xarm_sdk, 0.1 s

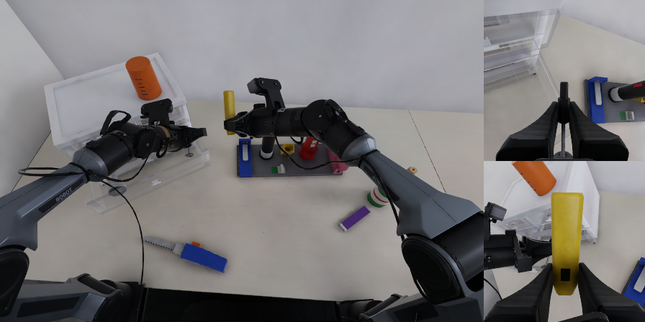R 378 41 275, 37 78 -51, 58 -62 -52, 26. L 388 169 195, 61 -20 -76, 8 -95 31, 11. Camera 3 -2 709, 53 3 -85, 7 -100 1
right.set_servo_cartesian([378.5, 40.6, 274.6, -134.5, -42.9, 8.5])
right.set_gripper_position(222)
left.set_servo_cartesian([387.9, 168.7, 195.2, 157.9, -34.4, 17.7])
left.set_gripper_position(98)

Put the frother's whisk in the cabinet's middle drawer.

right.set_servo_cartesian([378.6, 40.5, 274.4, -134.5, -42.9, 8.5])
right.set_gripper_position(0)
left.set_servo_cartesian([406.7, 199.4, 193.9, 165.0, -31.3, 18.2])
left.set_gripper_position(0)
